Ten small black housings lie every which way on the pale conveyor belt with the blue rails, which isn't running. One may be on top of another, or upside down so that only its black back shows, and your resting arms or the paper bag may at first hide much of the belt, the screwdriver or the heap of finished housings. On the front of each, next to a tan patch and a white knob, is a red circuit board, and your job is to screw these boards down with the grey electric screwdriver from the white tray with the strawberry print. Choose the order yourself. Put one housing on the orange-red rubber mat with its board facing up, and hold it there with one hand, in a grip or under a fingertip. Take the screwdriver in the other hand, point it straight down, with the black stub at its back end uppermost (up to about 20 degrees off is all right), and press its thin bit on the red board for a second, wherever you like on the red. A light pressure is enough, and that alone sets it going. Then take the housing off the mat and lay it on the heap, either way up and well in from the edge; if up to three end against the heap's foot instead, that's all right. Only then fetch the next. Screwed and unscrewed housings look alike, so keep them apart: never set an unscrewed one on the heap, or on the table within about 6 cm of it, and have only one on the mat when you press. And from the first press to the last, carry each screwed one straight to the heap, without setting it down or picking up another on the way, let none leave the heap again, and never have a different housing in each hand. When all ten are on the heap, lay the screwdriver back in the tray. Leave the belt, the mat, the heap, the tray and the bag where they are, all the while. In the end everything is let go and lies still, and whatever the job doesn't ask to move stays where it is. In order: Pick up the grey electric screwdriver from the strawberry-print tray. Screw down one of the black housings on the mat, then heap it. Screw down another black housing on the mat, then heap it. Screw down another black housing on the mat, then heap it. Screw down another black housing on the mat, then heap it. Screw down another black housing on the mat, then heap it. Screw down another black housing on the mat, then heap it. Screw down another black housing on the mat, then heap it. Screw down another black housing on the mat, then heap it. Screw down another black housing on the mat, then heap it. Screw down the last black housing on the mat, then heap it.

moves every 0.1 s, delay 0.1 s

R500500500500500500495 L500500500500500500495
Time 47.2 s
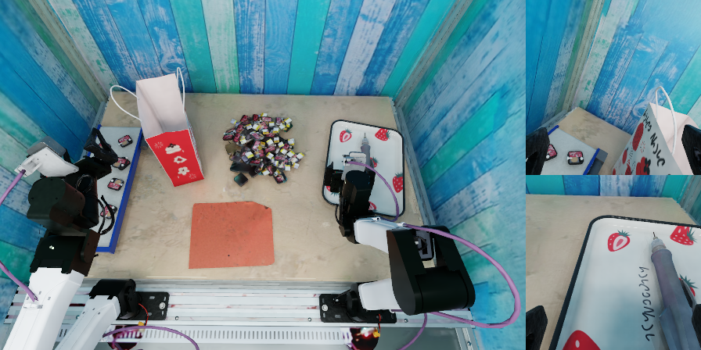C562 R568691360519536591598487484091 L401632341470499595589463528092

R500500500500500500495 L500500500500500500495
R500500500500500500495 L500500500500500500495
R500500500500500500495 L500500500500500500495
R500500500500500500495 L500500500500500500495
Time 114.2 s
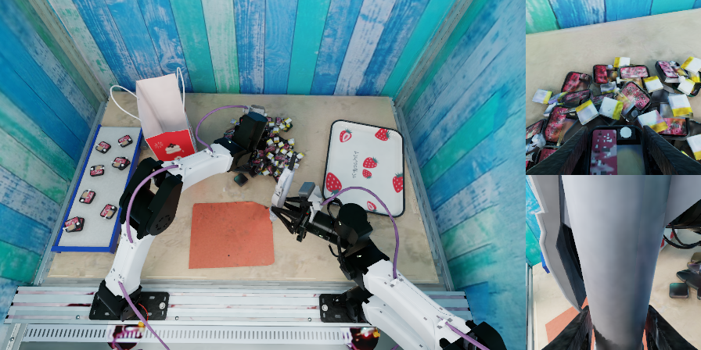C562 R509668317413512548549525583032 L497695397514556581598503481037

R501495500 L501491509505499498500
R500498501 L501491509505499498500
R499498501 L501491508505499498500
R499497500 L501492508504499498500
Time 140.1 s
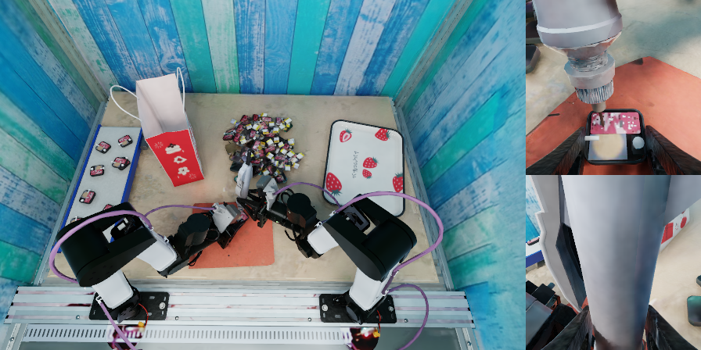C562 R486689332413514547549524584032 L486711324568545558565500424040

R506530491491499492490 L493510500497498504500
R506530491491499492490 L492510500497498504500
R506529491491499492490 L492510500497498504500
R506530491490499492490 L493510500497498504500
R506530491490499492490 L493510500497498504500
R506530491491499491490 L492510500497498504500
R506530491491499491490 L492510500497498504500
R506530491491499492490 L493510500497498504500
R506530491490499492490 L493510500497498504500
R506530491490499491490 L492510500497498504500
R506530491491499491490 L492510500497498504500
R506530491491499491490 L493510500497498504500
R506530491490499492490 L493510500497498504500
R506530491490499492490 L493510500497498504500
R506530491490499492490 L493510500497498504500
R506530491491499491490 L493510500497498504500
R506530491491499491490 L492510500497498504500
R506529492491499492490 L493510500497498504500
R504514496495500496490 L493510500497498504500
R502500500499501499490 L492510500497498504500
R501489503502502502490 L492511500497498504500
R503475506505503505490 L493510500497498504500
R504460509509504508490 L493510500497498504500
R504455510511504509490 L493510500497498504500
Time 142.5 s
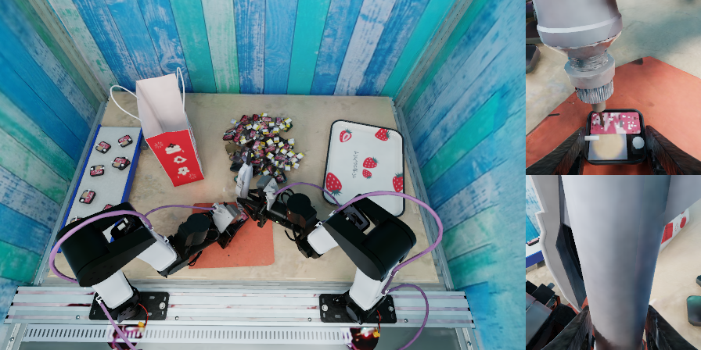C562 R486689333413513547549524584032 L486711324568545558565500424041

R511450508510504509490 L492510500497498504500
R517449505509504507490 L493510500497498504500
R526456496504502504490 L493504497493499508500
R533469487499501500490 L493497494490501512500
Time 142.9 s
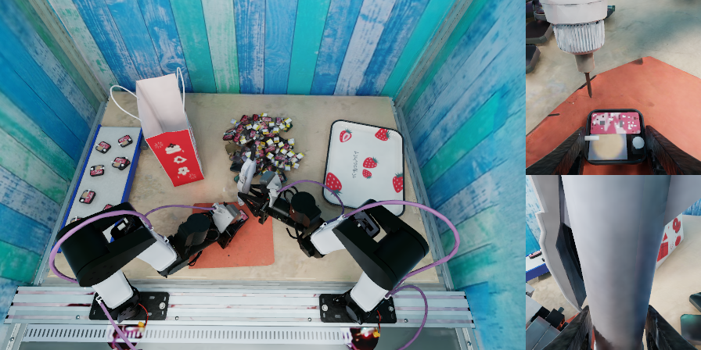C562 R488680334414507550551522583032 L486711324568545558565500424041

R531483479496499498490 L492483498490499512500
R526492474494496496490 L493471504493497508500
R521496474494494496490 L498460512497496503500
R519495476495495497490 L507452524501493498500
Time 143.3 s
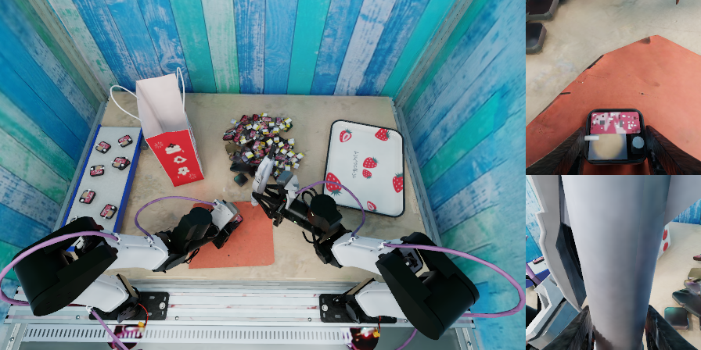C562 R498674329415508552553523582032 L482710323559560554567501426041

R518492478497495498490 L515446534504491494500
R516491479499496499490 L518445538506489492500
R512490484500496500490 L520445543507488491500
R509490487502497500490 L521448546506487491500
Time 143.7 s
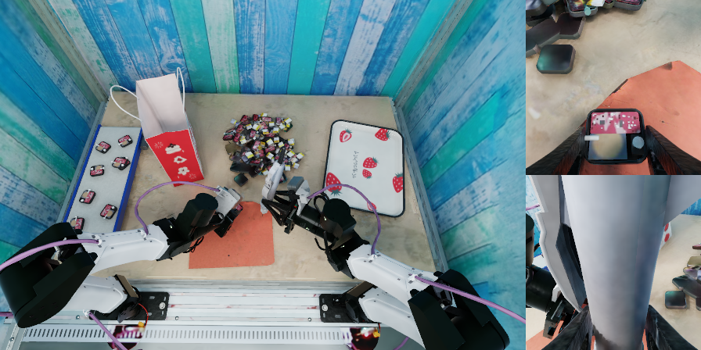C562 R504672323415511551552525582032 L482703330551563558573504432041

R507489490502497500490 L522451548506486491500
R506490491503497500490 L522454548506486491500
R505489492504497501490 L522455548506486491500
R504490493504498501490 L521456548506486491500
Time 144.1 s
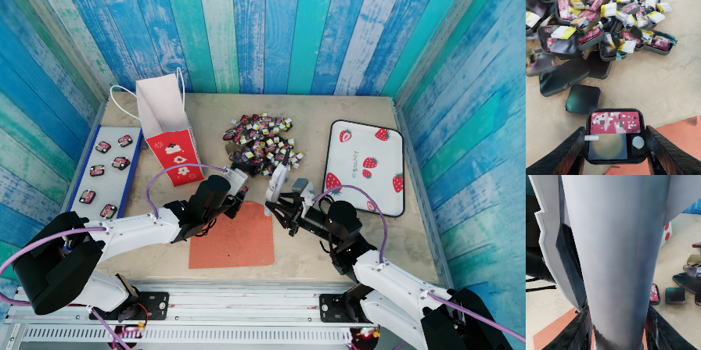C562 R506670322415512551552526582032 L487696342542563565581506442041

R504491493504498500490 L521456549506486491500
R504489493504498500490 L521457550506486491500
R504489494504497501490 L520460547506488491500
R504490494504497500490 L520462548506488492500
